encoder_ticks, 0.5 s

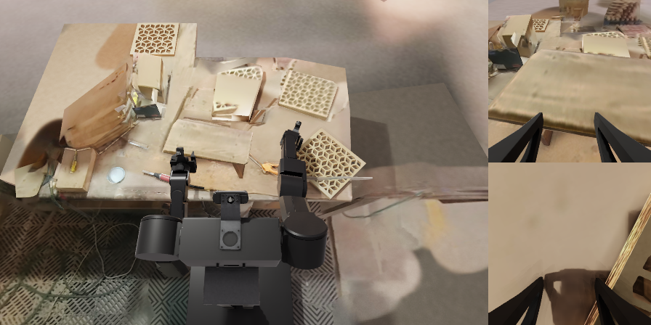R joints -47 1 -8 -27 0 -18 53, 611 -274 16, 29 -13 -95, -40 -92 0, 54. L joints -1 -4 1 113 5 0 -44, 447 223 220, 93 -1 -36, -1 -100 0, 54. Camera -183 -41 1359, 46 1 -89, 1 -100 -1
1518,2062,1954,1744,2048,1845,2656,54,2038,1999,2065,3338,2100,2047,1553,54

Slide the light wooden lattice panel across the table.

1566,2102,1947,1647,2039,1878,2811,55,2038,1999,2065,3338,2100,2047,1553,55
